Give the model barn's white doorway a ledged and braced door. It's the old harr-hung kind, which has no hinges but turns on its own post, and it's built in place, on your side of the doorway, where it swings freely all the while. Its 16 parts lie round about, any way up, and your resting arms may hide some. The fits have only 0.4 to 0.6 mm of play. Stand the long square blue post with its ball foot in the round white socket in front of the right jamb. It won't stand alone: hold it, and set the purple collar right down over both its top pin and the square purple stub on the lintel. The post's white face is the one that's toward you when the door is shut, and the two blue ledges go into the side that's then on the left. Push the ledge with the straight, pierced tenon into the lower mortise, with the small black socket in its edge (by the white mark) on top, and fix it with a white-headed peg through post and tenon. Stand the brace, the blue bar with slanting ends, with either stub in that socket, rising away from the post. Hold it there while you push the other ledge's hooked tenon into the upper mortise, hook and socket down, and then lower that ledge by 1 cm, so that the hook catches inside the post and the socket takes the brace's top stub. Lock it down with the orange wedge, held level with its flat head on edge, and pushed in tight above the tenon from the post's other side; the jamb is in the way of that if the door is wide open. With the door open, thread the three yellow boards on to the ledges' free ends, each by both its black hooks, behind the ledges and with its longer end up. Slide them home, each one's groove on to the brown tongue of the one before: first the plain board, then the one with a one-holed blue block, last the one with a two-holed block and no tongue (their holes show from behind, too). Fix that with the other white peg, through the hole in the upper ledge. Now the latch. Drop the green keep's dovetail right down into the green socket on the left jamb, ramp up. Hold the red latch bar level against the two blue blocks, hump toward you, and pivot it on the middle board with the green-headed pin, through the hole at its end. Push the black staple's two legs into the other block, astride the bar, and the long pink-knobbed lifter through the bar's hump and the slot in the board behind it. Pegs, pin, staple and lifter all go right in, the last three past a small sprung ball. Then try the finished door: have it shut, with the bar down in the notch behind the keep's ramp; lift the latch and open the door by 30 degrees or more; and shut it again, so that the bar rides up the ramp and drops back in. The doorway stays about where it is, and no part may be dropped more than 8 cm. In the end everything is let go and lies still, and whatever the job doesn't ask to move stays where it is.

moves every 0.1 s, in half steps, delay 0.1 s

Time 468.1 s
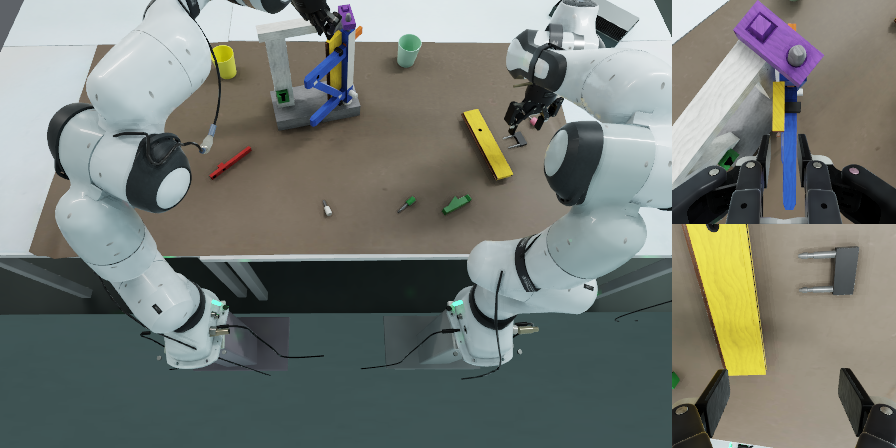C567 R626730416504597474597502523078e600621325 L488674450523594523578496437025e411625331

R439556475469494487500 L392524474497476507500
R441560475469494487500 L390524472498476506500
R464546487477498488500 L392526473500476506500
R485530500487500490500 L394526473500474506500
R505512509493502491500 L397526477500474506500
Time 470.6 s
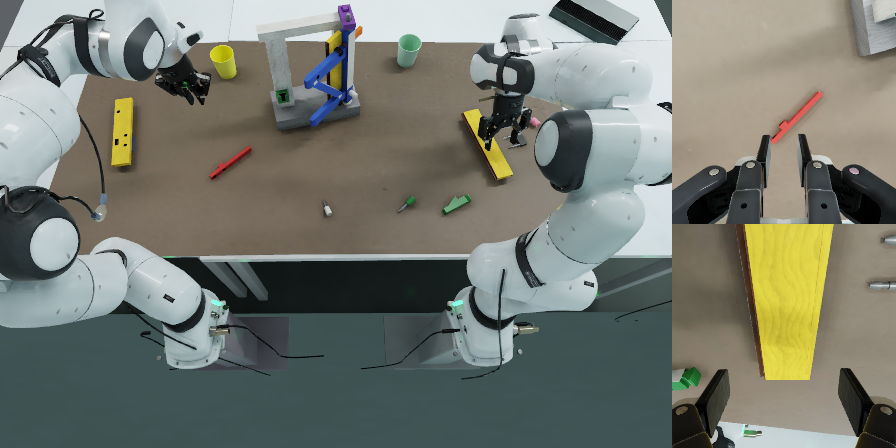C567 R615739413511591459596500526078e600623334 L404700422505599510600496496025e380621298

R500498496 L437500491503484508500
R500500496 L438498492502486510500
R500502496 L440498494502486510500
R500504496 L445496497501488507500
R500504496 L451494497501488507500
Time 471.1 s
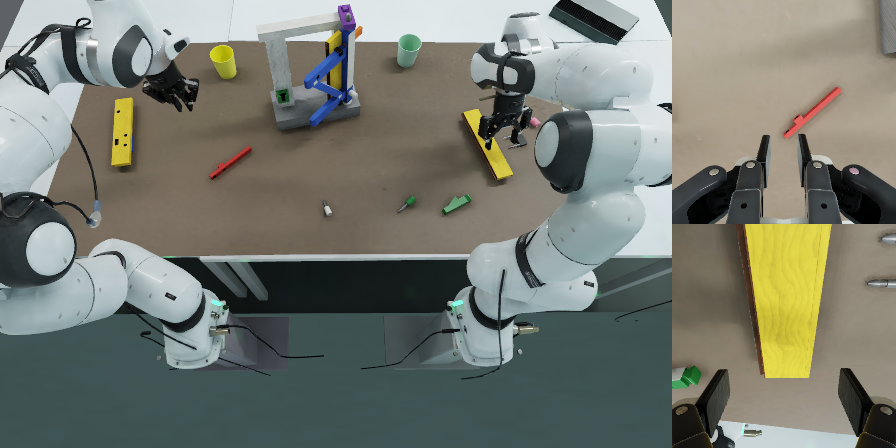C567 R615739412511591459596500526078e600623333 L398702420503600509600496502025e379621295

R499504497 L453492498503490508500
L455492499503490508500
L457490499503490508500
L457490499503490508500
L461490501503492508500
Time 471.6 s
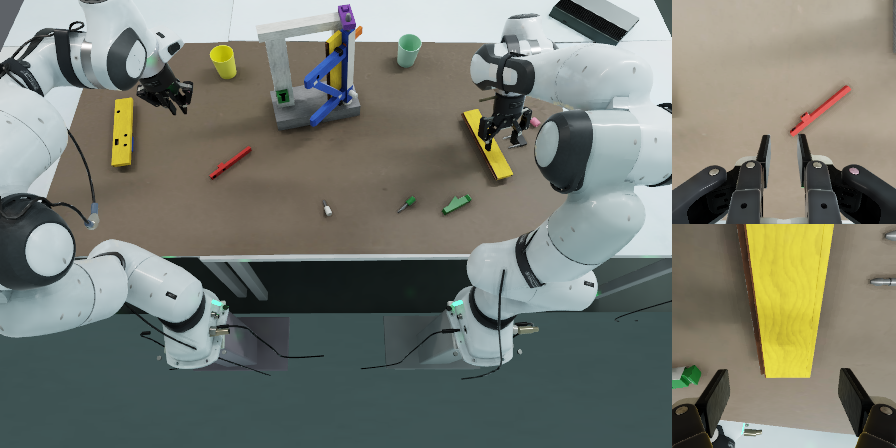C567 R615739412511590459596500526078e600623333 L394704418503600508600497505025e379621294

L466488503503492508500
L470488505503494508500
L472486506503494508500
L472486506503494508500
L472486506503494508500
L476486505504494506500
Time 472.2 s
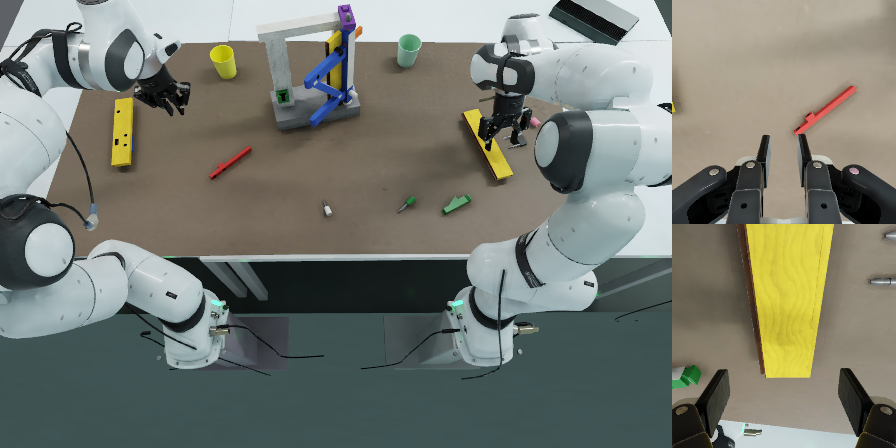C567 R615739412511591459596500527078e600623333 L392704418501600509600499506025e379621294

L485488505
L492492503
L497496503
hold
hold
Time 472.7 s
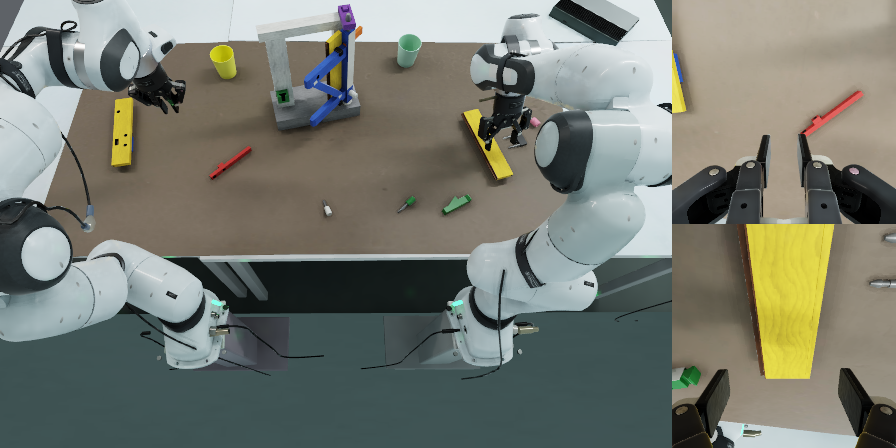C567 R615739412511591459596500527078e600623333 L390702418499599510600500508025e378622293

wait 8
R500522500
R500538500
R500550500
R499554502
R500550504
R501546509
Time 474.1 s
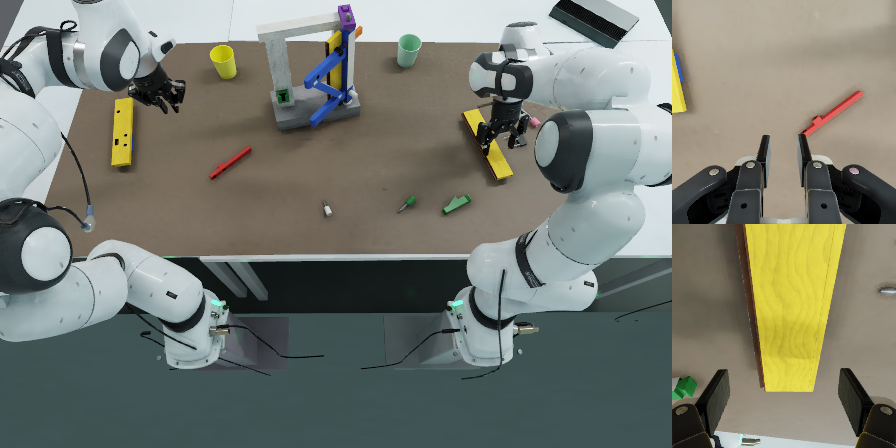C567 R615744411511591461596501527078e600623334 L390702418499599510600500508025e378622293

R502540510
R502536512
R504534510
R504534510
R504534510
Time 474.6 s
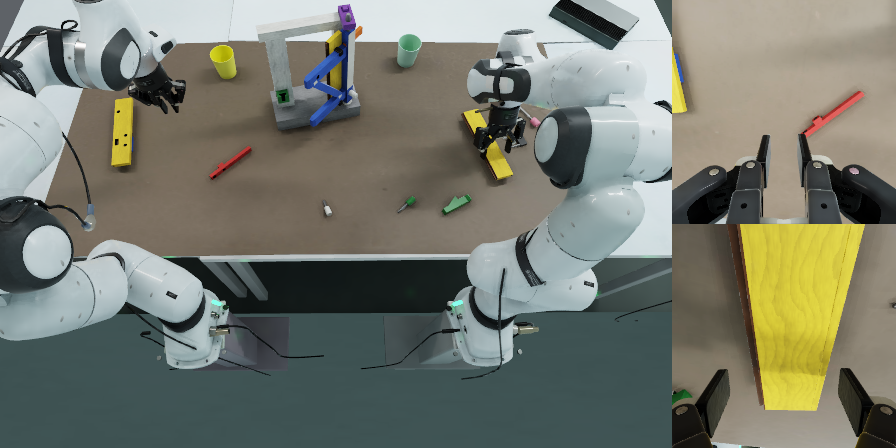C567 R615749411510591461596502527078e601624336 L390702419499600510600500508025e378622293

R502528510
R502524510
R504518510498502495500
R504516510498502495500
R504514510498502495500
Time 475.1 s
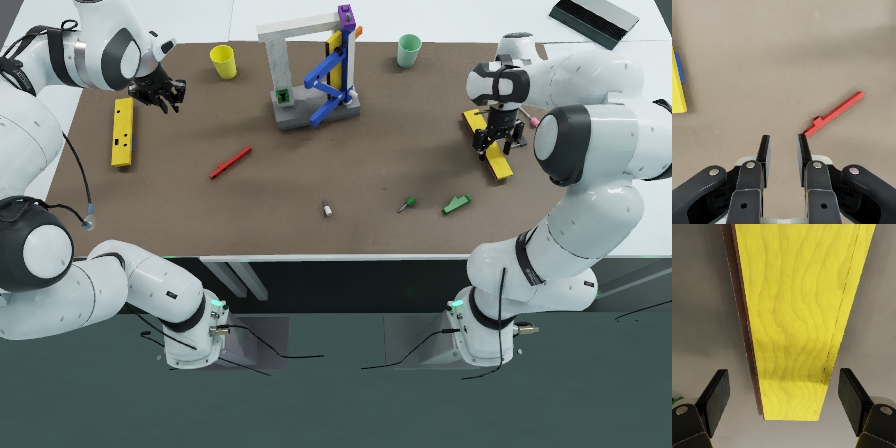C567 R615751411509591460596502528078e601625337 L390702419499600510600500508025e378622293

R504514510498502495500
R504514510498502495500
R504510510
R502504510
R501500509
R500496506
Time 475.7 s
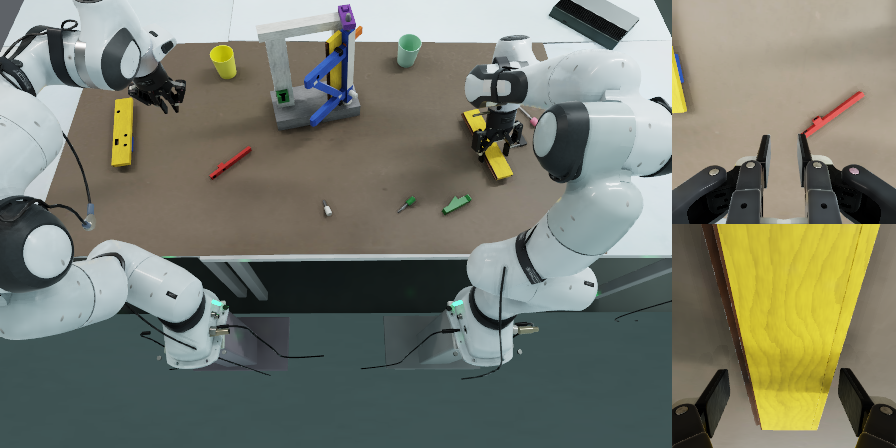C567 R615754412511591460596500527078e602626339 L390702419499600510600500508025e378622293

R501494503
R501494498
R502496494
R500496494
R500496494
R500496496
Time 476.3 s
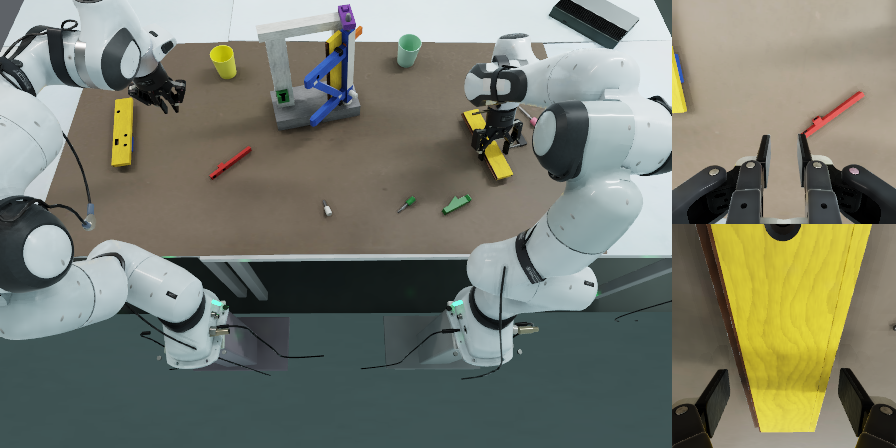C567 R615753413511591460596500527078e602626340 L390702419499600510600500508025e378622293

R500496496
hold
hold
hold
R500498500500498500460
R500498500500498500460
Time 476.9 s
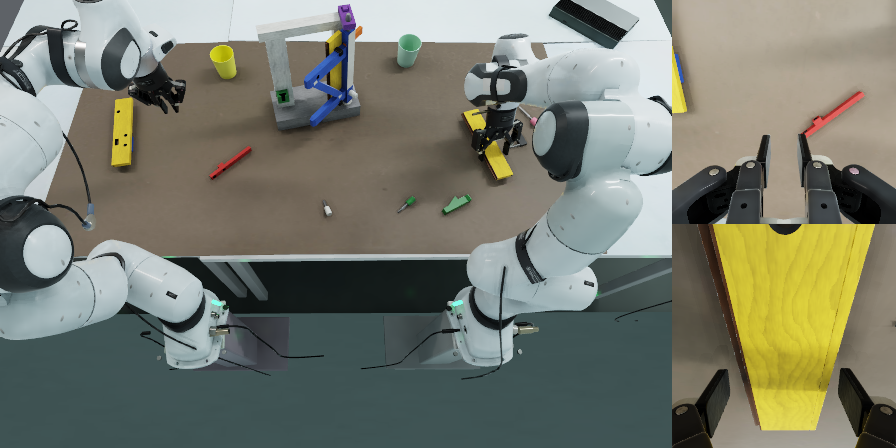C567 R615753412511591459596500527077e602626340 L390702419499600510600500508025e378622293

R500498500500498500460
R501498498500500500460
R501498498500500500460
R501498498500500500460
R501498498500500500460
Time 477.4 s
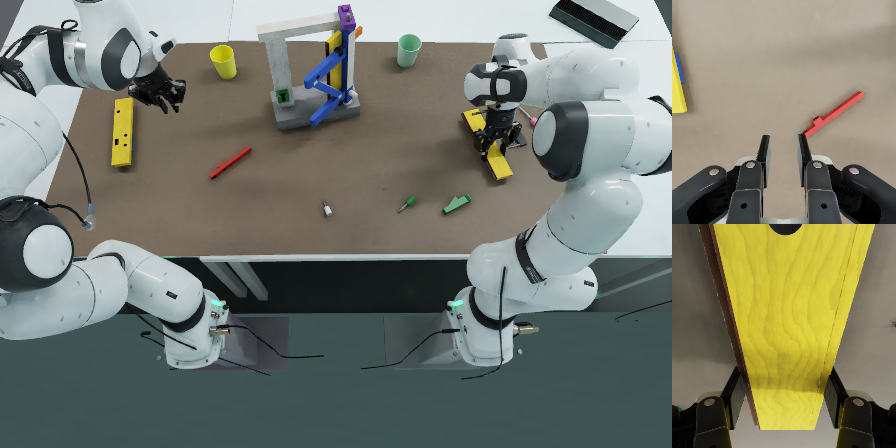C567 R615753412511591459596500527057e602626340 L390702419499600510600500508025e378622293

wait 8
R500470500
R500444500
R496418500
R492406503503498503490
R460420497506496516490
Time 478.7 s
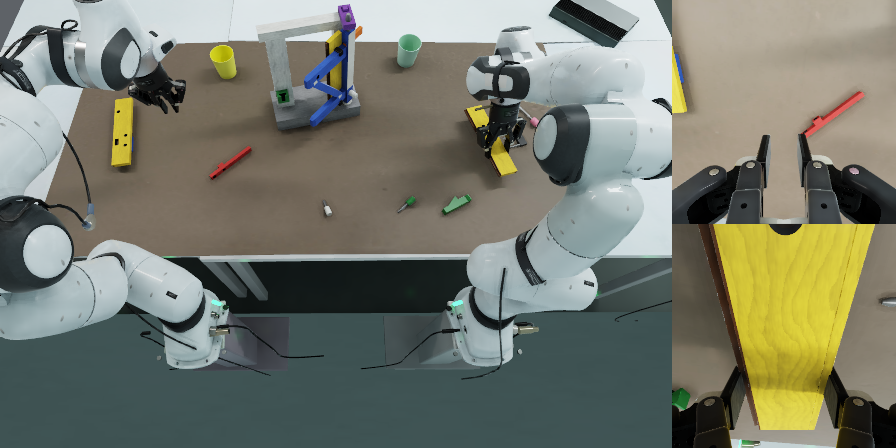C567 R616744412513590459596498526057e600624336 L390702419499600510600500508025e378622293

R430440491509494525490
R411460485510494532490
R399474478513494536490
R395480472513494538490
R397484470514496538490
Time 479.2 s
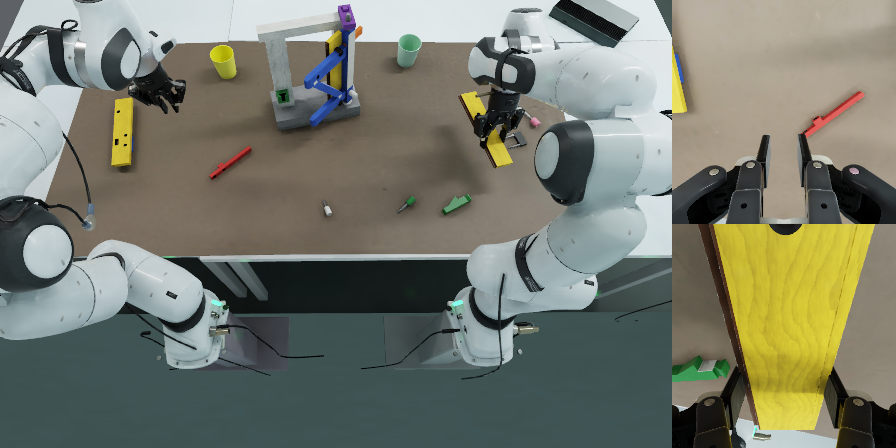C567 R604733410501593464595511530057e598621326 L390702419499600510600500508025e378622293

R399482473516496539490
R399480478518496540490
R403480479519496538490
R402476481520496536490
R401474483521496537490
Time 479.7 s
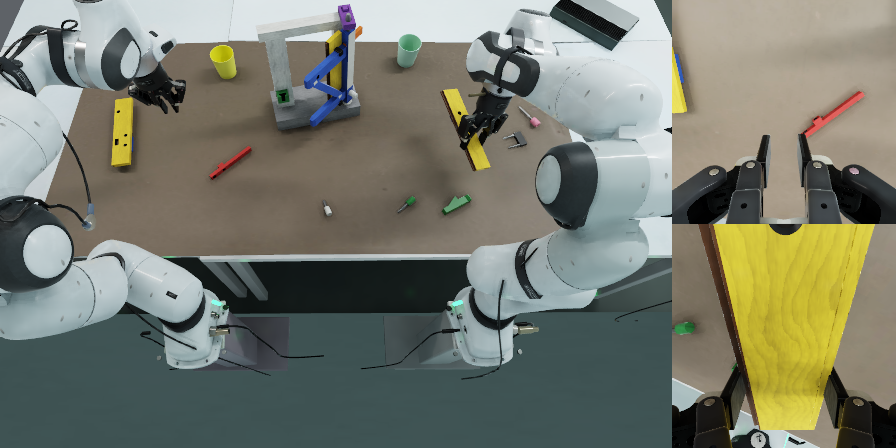C567 R588729406483594469590527534057e595619317 L390702419499600510600500508025e378622293

R405472484521496537490
R406468482521496537490
R407466483521498539490
R411466485521498539490
R410464487521500539490
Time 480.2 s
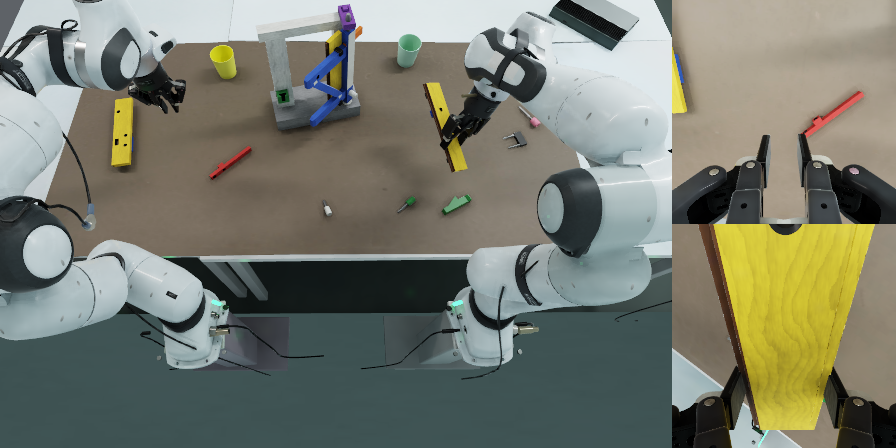C567 R571722402465590475581542540057e593619307 L390702419499599510600500508025e378622293

R408464486521500539490
R410464487520500536490
R410464487520500536490
R410462488520500536490
R413462490520500536490
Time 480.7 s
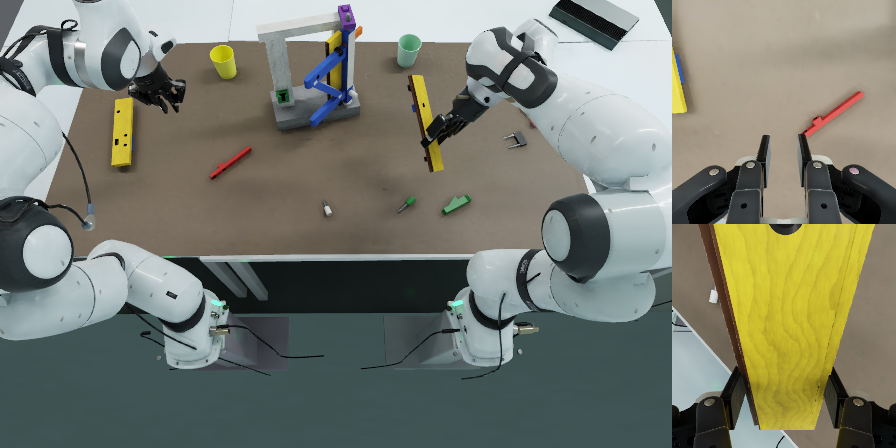C567 R555714398447583481569555547057e593619298 L390702419499599510600500508025e378622293

R413462490521500539490
R412460492521502539490
R415462491519502538490
R415460491520502536490
R413460490520502536490
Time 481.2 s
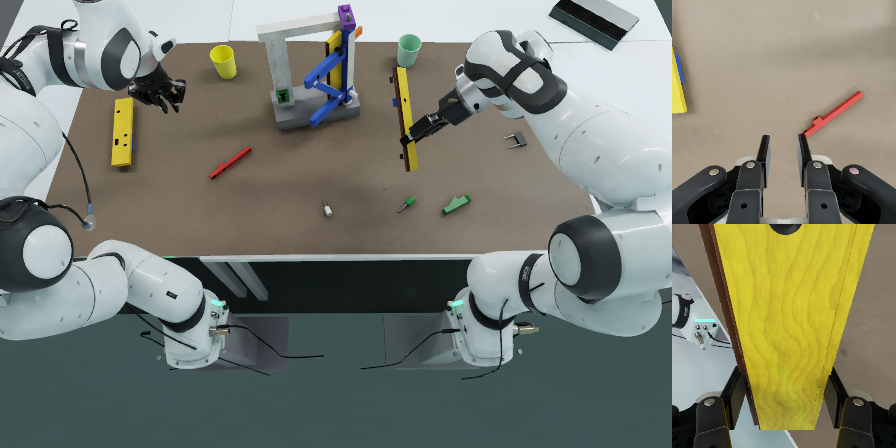C567 R537705394430570485553565555057e595620292 L390702419499599510600500508025e378622293

R417460491520504536490
R417460491519504538490
R417458491517504537490
R421460493518504536490
R420460495518504536490
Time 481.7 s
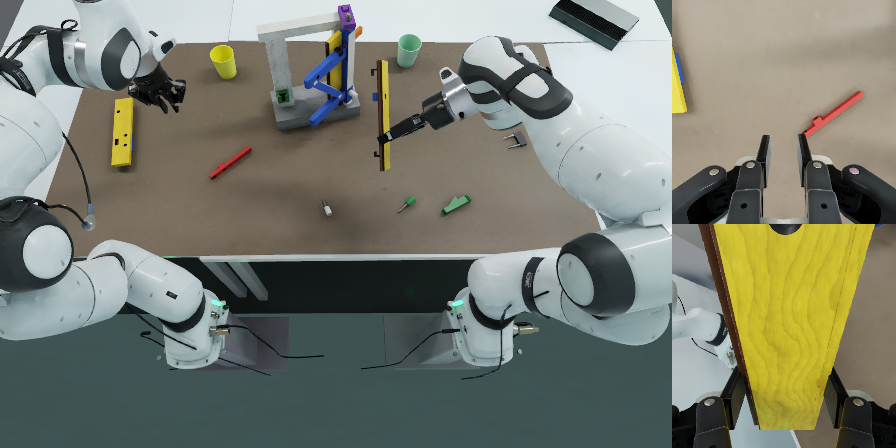C567 R522698391418556487538569561057e596620288 L390702419499599510600500508025e378622293

R420460495518504536490
R424462496516504535490
R445474501512506524490
R455480505510508522490
R460484507509508519490
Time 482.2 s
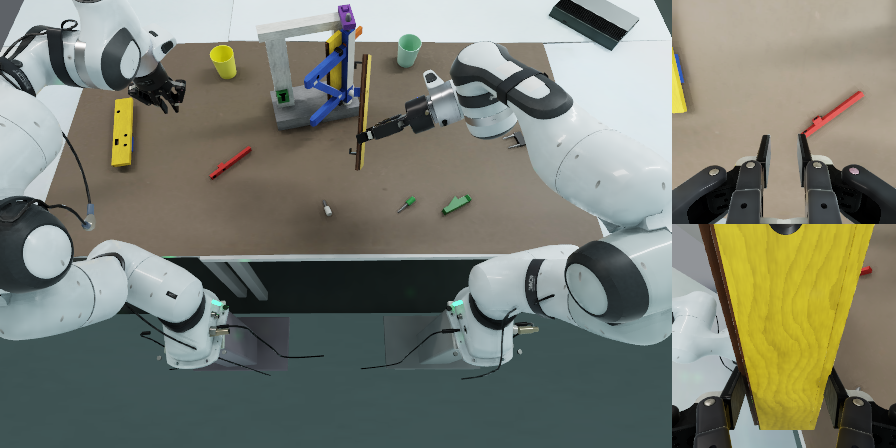C567 R508690387409540488522570568057e598620288 L390702419499600510600500508025e378622293

R462486508509508519490
R466490510508508516490
R469492511507508514490
R473496513506510511490
R476498516504510510490
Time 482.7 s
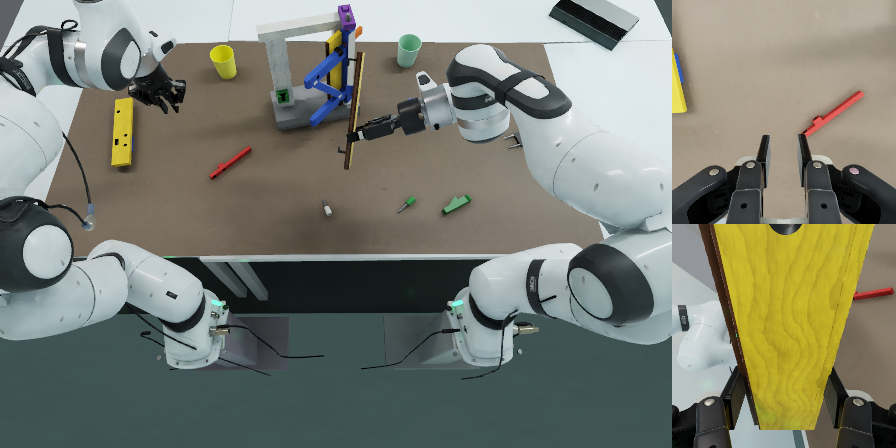C567 R502686385406532488515569571057e599620288 L390702419499600510600500508025e378622293

R476498516504510510490
R478500517504510510490
R480500518502510510490
R484504517501510507490
R490508520502510505490
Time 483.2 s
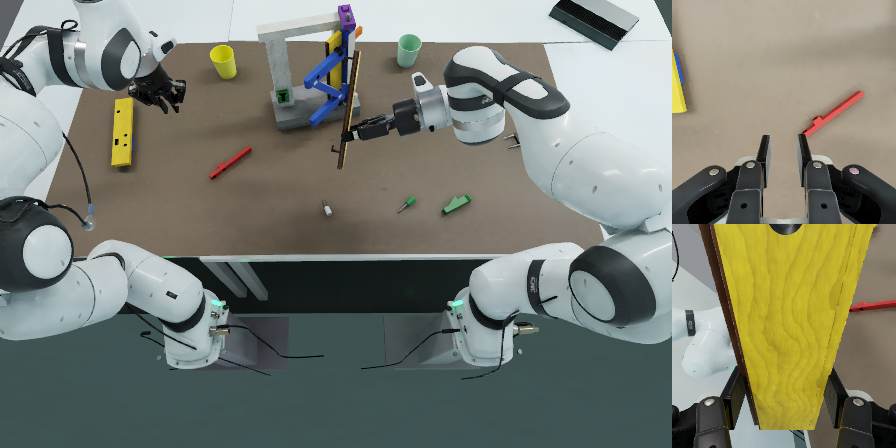C567 R499684384405528488511569572057e599620288 L390702419499600510600500508025e378622293

R492510520502510505490
R493510523500510504490
R493510521500510504490
R493510523500510504490
R494510519501508503490
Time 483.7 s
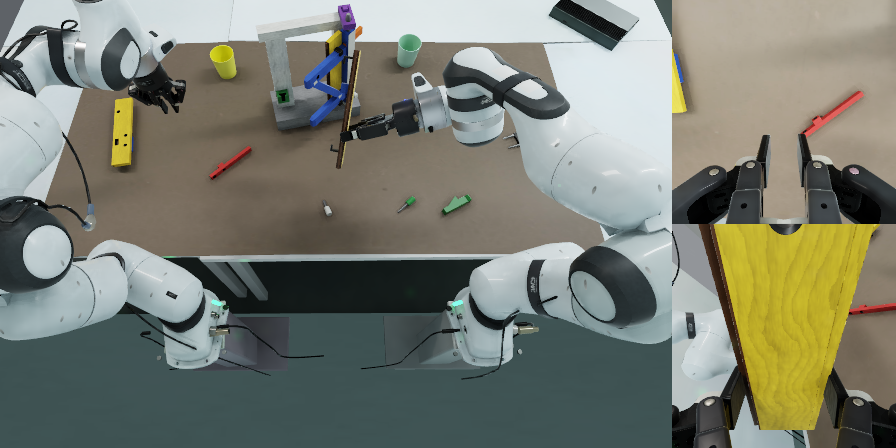C567 R498684385404527490512568572057e599620288 L390702419499600510600500508025e378622293

R495508513
R496504509
R498500506
R498498504
R499496502
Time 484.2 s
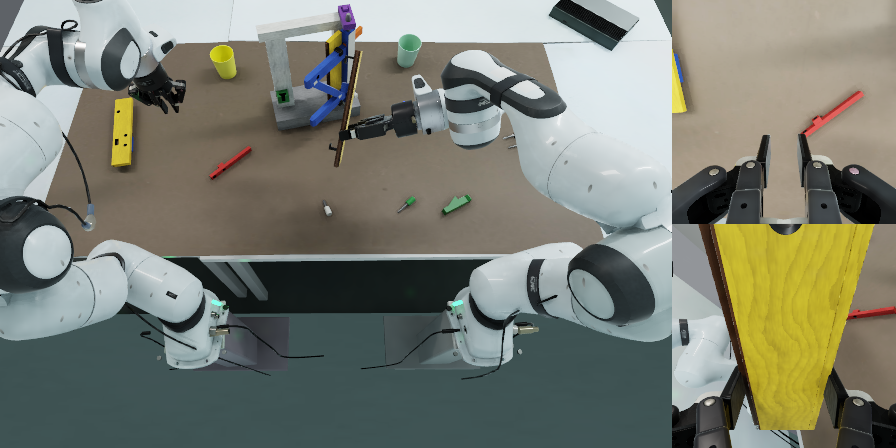C567 R498686387404526493513568572057e599620288 L390702419499600510600500508025e378622293

R499496502
R499496502
R499496502
R499496502
R499496502
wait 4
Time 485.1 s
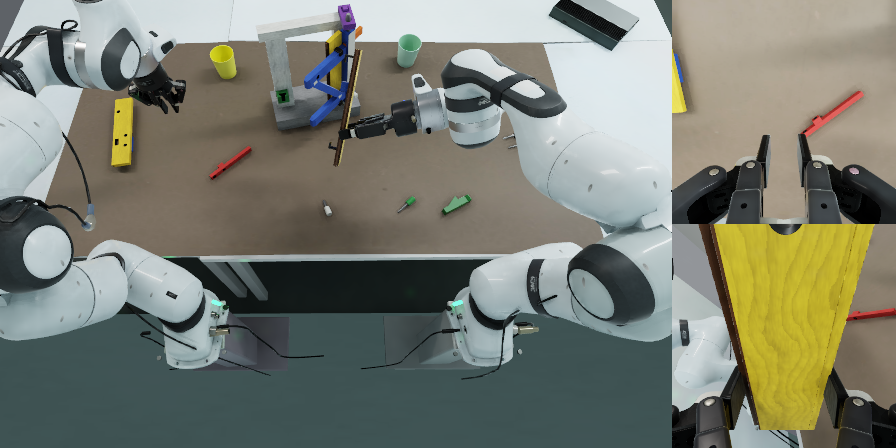C567 R498685387404526493513568572057e599620289 L390702419499600510600500508025e378622293

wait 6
L530492495496510490500
L558482490490520478500
L551482491491520481500
L558474491488522478500
L566470493487526475500
L549474497489520480500
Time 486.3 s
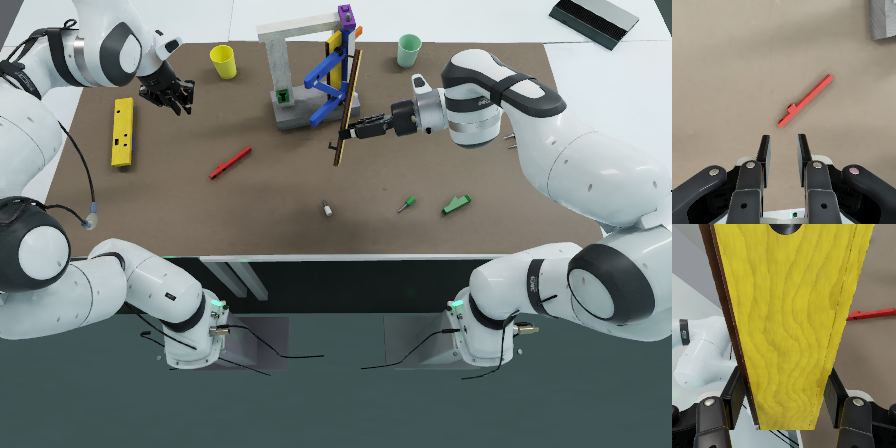C567 R498685387404526493513568572057e599620289 L402700415515599504599486496025e377622294

L555472499490522478510
L565472501487526473510
L550478504489520480509
L553478507490522478509
L563478509491524475508
